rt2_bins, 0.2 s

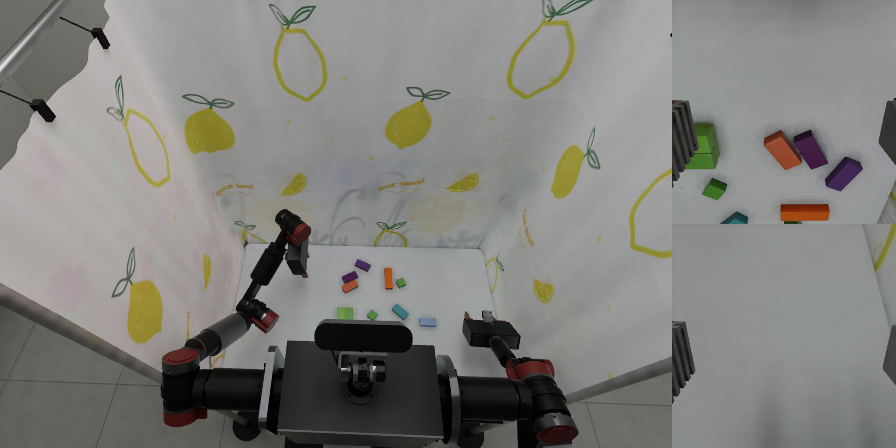R 311 -406 127, 72 -2 -69, -4 -100 -1, 70. L 461 178 174, 0 -12 -99, 100 2 0, 70. Camera -142 24 1337, 56 4 -83, 4 -100 -2

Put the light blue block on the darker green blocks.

0 132 149 99 137 155 126 0 128 128 128 128 128 128 3
